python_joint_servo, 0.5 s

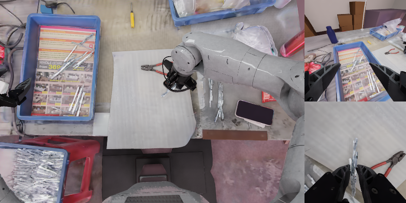R joints -18 -59 -17 -81 1 6 59, 390 -95 50, -9 10 -99, 73 68 0, 17. L joints 106 -70 -139 -113 9 37 -75, 361 410 247, 77 -30 -57, -36 -93 -1, 79. Camera 147 1 866, 21 0 -98, -2 -100 0
right.servo_j([-0.320, -1.035, -0.294, -1.421, 0.012, 0.101, 1.029])
right.gripper.move(0.017)
left.servo_j([1.851, -1.218, -2.420, -1.971, 0.155, 0.653, -1.317])
left.gripper.move(0.079)

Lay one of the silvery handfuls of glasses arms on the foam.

right.servo_j([-0.382, -1.084, -0.214, -1.418, 0.017, 0.256, 1.040])
right.gripper.move(0.000)
